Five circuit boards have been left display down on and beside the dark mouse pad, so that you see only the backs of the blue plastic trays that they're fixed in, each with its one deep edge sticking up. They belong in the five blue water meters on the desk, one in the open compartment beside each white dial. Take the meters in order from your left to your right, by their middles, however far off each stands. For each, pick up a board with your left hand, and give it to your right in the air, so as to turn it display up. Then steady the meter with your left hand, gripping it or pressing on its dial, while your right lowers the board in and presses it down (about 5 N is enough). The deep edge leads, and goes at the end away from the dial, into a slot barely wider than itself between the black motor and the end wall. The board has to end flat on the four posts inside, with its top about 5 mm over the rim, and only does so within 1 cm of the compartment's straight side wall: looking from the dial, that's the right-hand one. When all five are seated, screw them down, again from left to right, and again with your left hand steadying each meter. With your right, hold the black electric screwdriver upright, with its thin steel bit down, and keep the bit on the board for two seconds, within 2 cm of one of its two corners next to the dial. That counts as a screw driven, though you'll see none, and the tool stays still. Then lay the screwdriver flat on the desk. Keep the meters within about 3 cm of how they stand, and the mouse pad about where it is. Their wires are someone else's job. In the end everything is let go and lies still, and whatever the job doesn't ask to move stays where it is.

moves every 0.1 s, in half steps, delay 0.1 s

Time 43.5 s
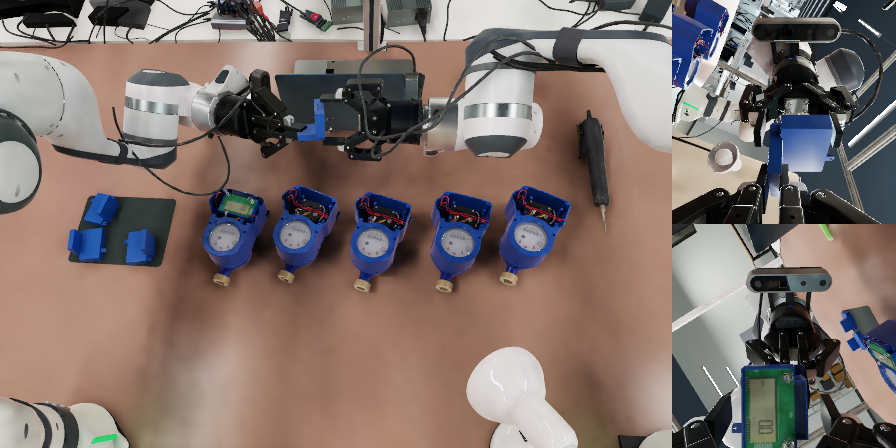C565 R481672381401506510500587451074e620607310 L475675378587475457500414550011e378614326

R497502505499504502460
R498500504499502502460
R497498501499502502460
R500496500500502500460
R499498497500500500460
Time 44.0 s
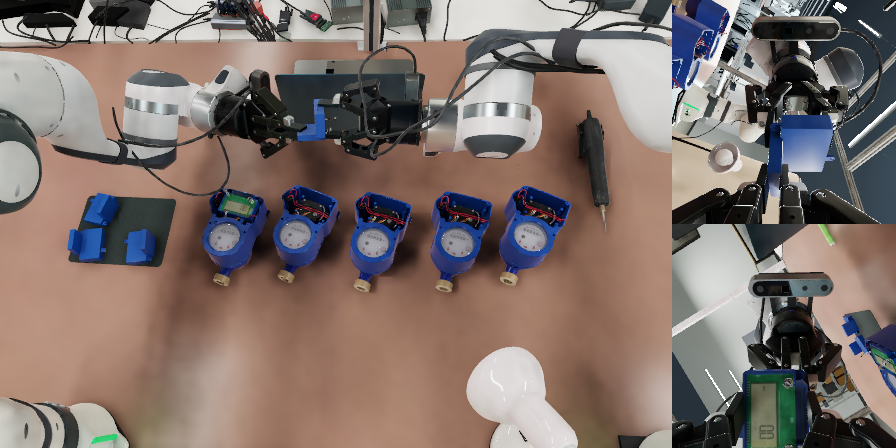C565 R481673383401505512499587451052e620608310 L474675378587475457500414551011e378614326

R499498497500500500460
R499498497500500500460
hold
hold
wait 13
L501500498500500500522
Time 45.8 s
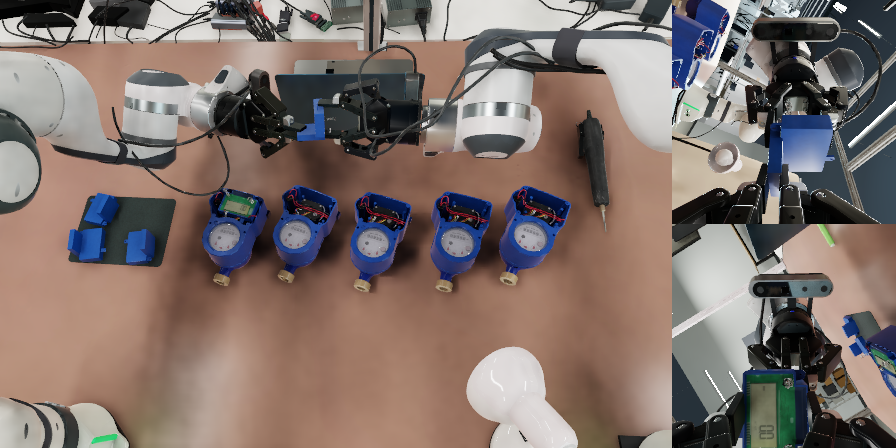C565 R481673383401506513499587451052e620608310 L474675378587475457500414550011e378614326

L501500498500500500522
L501500498500500500522
L500500500500500500512
R505502503 L496502503
R507502504 L494504503
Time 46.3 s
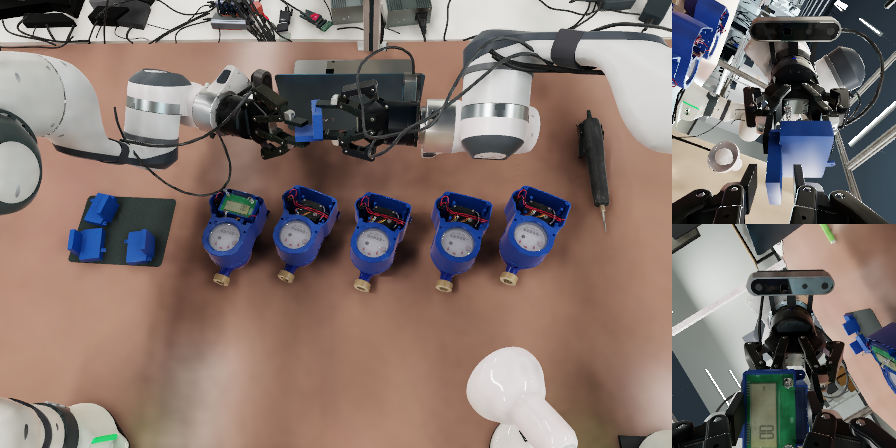C565 R480673382401505512499587451052e620608310 L475675377587475456500414550033e378614326

R505502503 L493504505
R505502503 L493504505
R505502503 L494504503
R504500500 L494502503
L496502503
R504498497 L491504504
